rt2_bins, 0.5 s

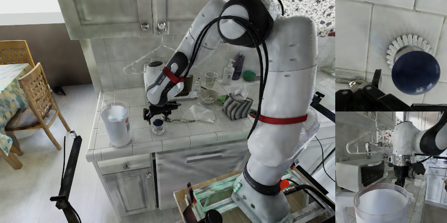R 477 246 266, 0 0 -100, -1 100 0, 84. Camera -216 437 925, 73 -26 -63, -34 -94 0

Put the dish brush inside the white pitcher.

0 128 128 128 129 129 128 132
